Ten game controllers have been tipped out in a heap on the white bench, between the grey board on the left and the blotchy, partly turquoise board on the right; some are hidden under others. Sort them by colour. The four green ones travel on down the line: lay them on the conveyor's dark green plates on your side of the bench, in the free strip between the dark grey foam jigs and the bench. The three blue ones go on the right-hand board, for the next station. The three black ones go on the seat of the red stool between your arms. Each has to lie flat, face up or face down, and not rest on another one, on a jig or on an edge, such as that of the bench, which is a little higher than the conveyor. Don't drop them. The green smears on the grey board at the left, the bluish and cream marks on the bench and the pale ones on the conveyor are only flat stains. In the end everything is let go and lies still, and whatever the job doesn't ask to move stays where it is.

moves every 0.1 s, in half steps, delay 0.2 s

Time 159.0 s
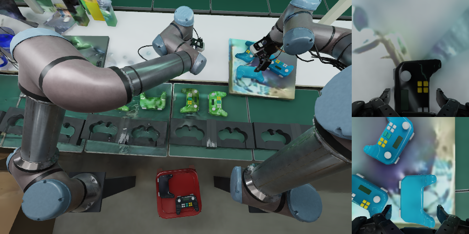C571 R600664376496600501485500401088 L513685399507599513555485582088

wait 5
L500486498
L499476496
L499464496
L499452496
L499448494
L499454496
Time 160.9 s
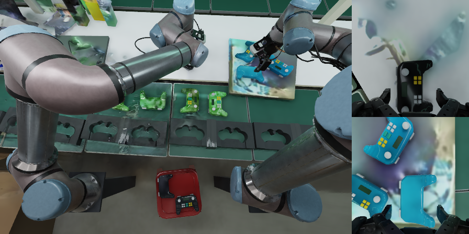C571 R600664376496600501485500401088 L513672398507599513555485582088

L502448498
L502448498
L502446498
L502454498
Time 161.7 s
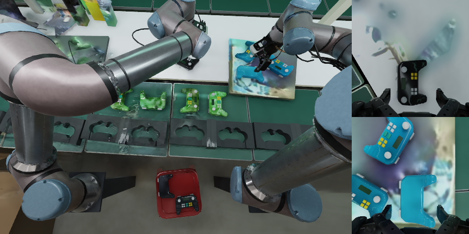C571 R600664376496600501485500401088 L513661398507599513555485582088

L502492498
L502494498
L502496500
hold
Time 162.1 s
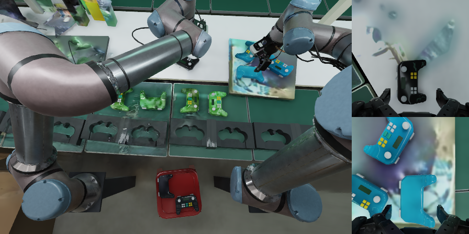C571 R600664376496600501485500401088 L513660398507599513555485582088

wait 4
L500524498
L499566494500498498500
L499588490497498496500
L499584490
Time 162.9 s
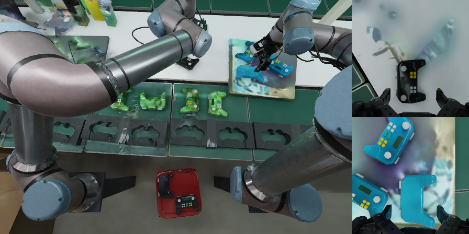C571 R600664376496600501485500401088 L513660398507599514555484582088

L499564492
L497540494
L496524499
L496516499
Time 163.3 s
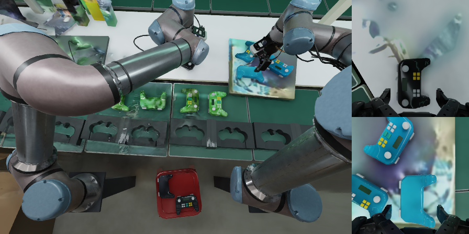C571 R600664376496600501485500401088 L513668397509599513554484583088

L496512501
L496510501
L496506501
hold
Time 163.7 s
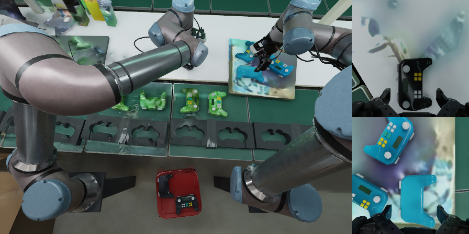C571 R600664376496600501485500401088 L513670397509599513554484583088

hold
hold
hold
hold
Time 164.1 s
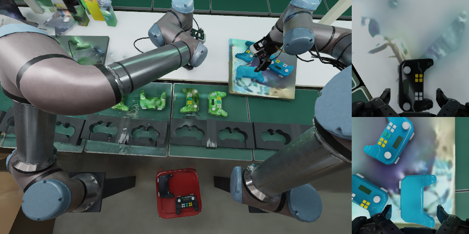C571 R600664376496600501485500401088 L513671397509599513554485583088

L500510502496500501500
L501520506490500501500
L501532508484500502500
L501528508484500502500
L501534508488500502500
L503536506492500501500
L503542506
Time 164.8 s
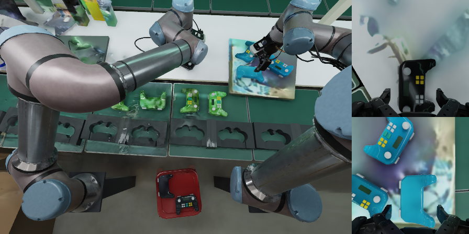C571 R600664376496600501485500401088 L513674397508599507554490584088

L504544503
L504546503
L504546503
L504546503
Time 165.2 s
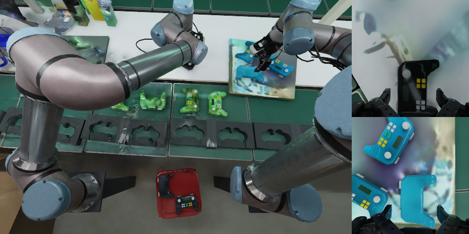C571 R600664376496600501485500401088 L513679398507600505554492584088

L502536502
L502524502
L502514500
L502508500
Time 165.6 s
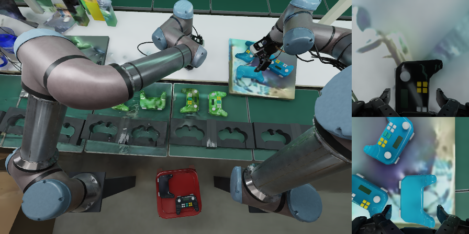C571 R600664376496600501485500401088 L513684398507600505554492584088

L500504500500500500460
L500502500500500500460
L500502500500500500460
hold
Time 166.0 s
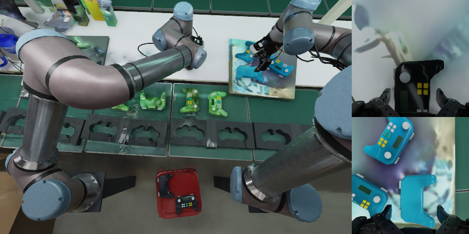C571 R600664376496600501485500401088 L513685398507600505554492584088

L500500500500500500460
L500500500500500500460
L500500500500500500460
L500500500500500500460
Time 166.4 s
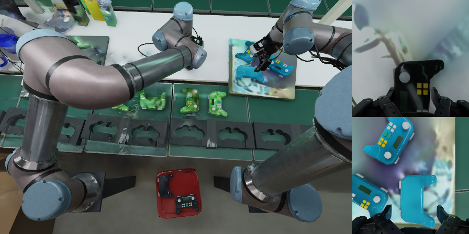C571 R600664376496600501485500401088 L513685399507600505554492584072

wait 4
L500488500
L500476500
L500464500
L500456500
L502446502
L502442502
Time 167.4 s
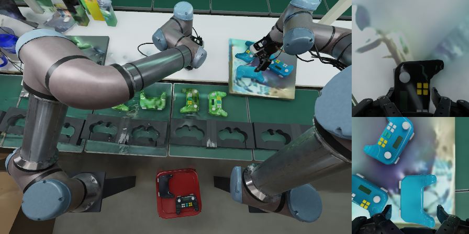C571 R600664376496600501485500401088 L513684398507600504554493584072

L502442502
L502442502
L502454502
L502466502
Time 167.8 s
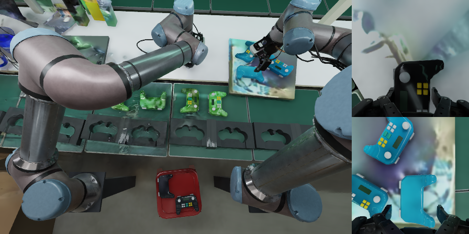C571 R600664376496600501485500401088 L513679398507600504554493584072

L502476502
L502482502
L502486502
L502492502
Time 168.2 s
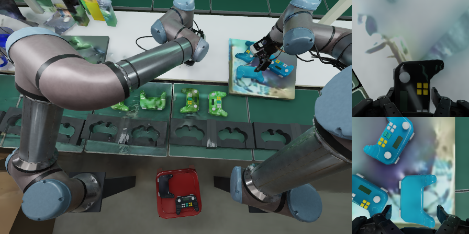C571 R600664376496600501485500401088 L513675398507600504554492584072

L502496502
hold
hold
L500504500
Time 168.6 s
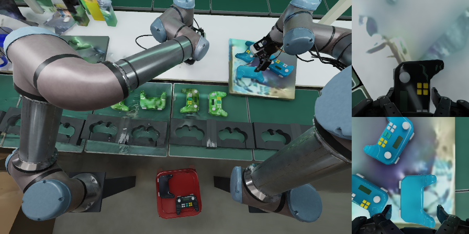C571 R600664376496600501485500401088 L513674398507600505554492584072

L500506500
L500506500
L500506500
L500506500
L500506498
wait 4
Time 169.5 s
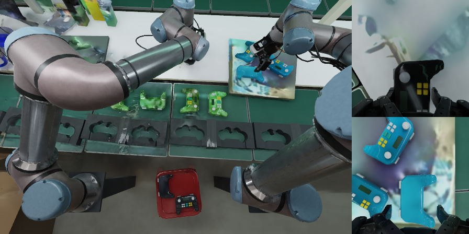C571 R600664376496600501485500401088 L514674399507600505554492584072

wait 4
L500488500506502501490
L498474498516502502490
L497464496522502501490
L498464498520502501490
L498474498514500500490
L498482500508500501490
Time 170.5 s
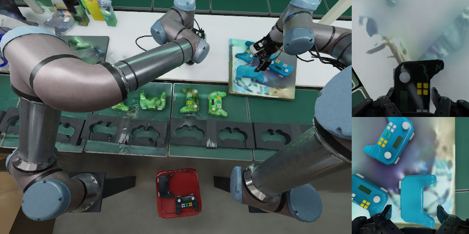C571 R600664376496600501485500401088 L513673398507599509555488583072

L498488500
L500492500
L500494500
L500496500
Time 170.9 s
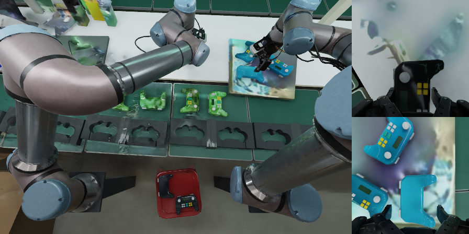C571 R600664376496600501485500401088 L513671398506599514555485582072

hold
hold
hold
hold
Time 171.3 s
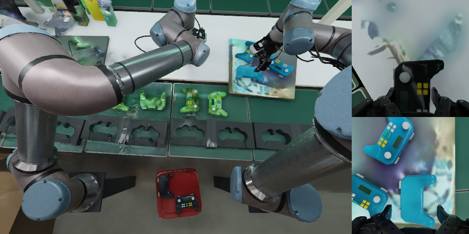C571 R600664376496600501485500401088 L513670398506599514555485582072

hold
L500512502
L503524504
L503536506
L501548506
L501546504
L499546504
L499548504
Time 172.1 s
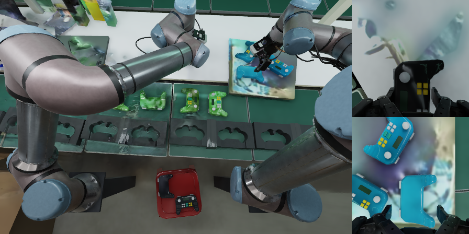C571 R600664376496600501485500401088 L514673398507599515555484582072

L499552504
L499546504
L498546502
L498548502
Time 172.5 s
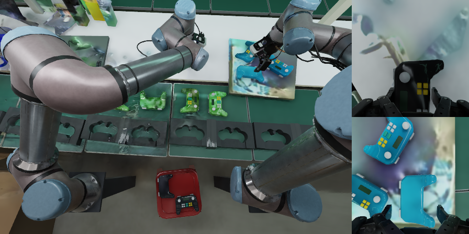C571 R600664376496600501485500401088 L514677399507599515555484582072

L496542501
L496534501
L496524501
L496516501
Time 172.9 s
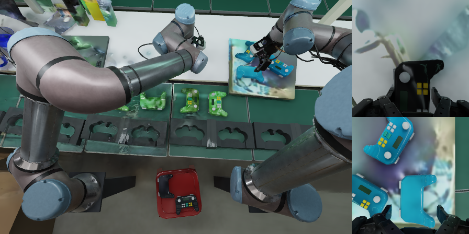C571 R600664376496600501485500401088 L514682399507599515555484582072

L496512501
L498508500500500500516
L498504500500500500516
L498502500500500500516
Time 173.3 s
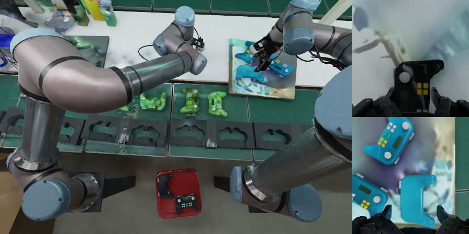C571 R600664376496600501485500401088 L514684399506599514555484582072

L498502500500500500516
L500500500500500500516
hold
hold
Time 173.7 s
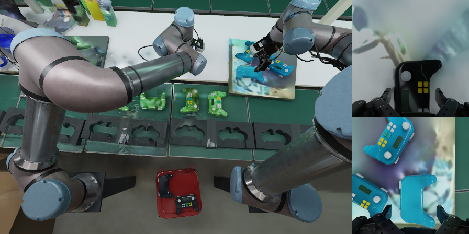C571 R600664376496600501485500401088 L513685399506599514555484582087

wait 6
L500486498
L499474496
L499464496
L499454494
L499452494
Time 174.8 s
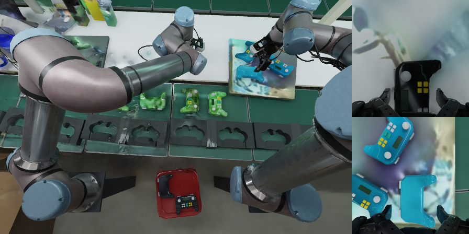C571 R600664376496600501485500401088 L513684399506599514555484582088

L499458496
L499456496
L500454498
L500452498
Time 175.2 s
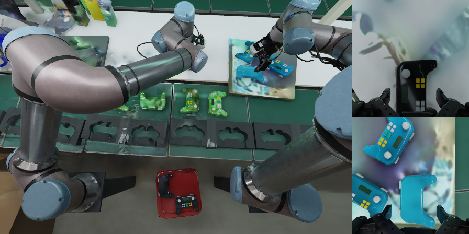C571 R600664376496600501485500401088 L513679398506599514555484582088

L500450498
L500448498
L500452498
L500452498
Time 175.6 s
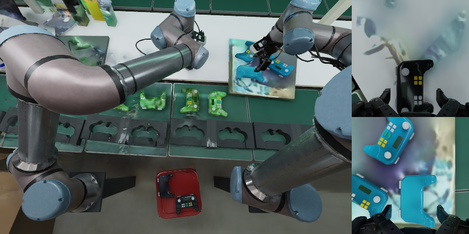C571 R600664376496600501485500401088 L513673398506599514555484582088

L500452498
L500450498
L500450498
L500448498
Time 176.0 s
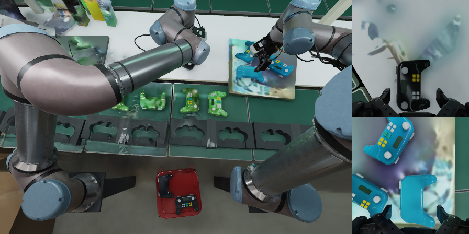C571 R600664376496600501485500401088 L513668398506599514555484582088

L500456500
L500468500
L500480500
L500488500
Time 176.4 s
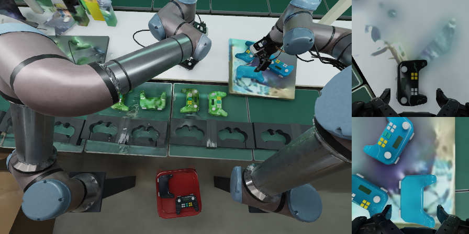C571 R600664376496600501485500401088 L513662398507599514555484582088

L500492500
L500496500
hold
hold
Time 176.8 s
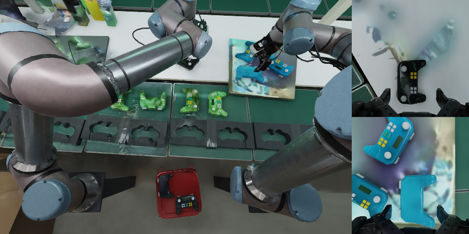C571 R600664376496600501485500401088 L513660398507599514555484582088

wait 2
L500524498
L499564492497502496500
L497586490496502497500
L497580490496502497500
L495562493
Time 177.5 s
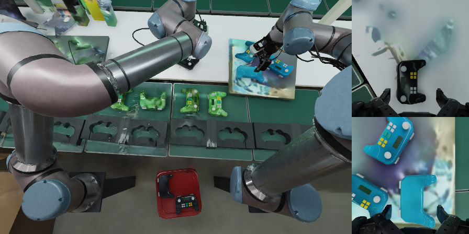C571 R600664376496600501485500401088 L513662398507599515555484582088

L494540497
L496524499
L496516499
L496512499
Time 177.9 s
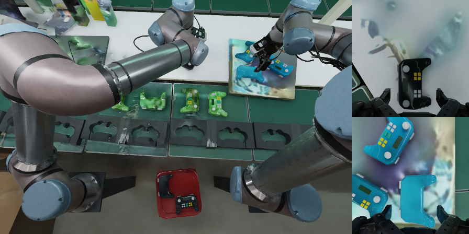C571 R600664376496600501485500401088 L513669397509599513555484582088

L496510501
L498506500
hold
hold
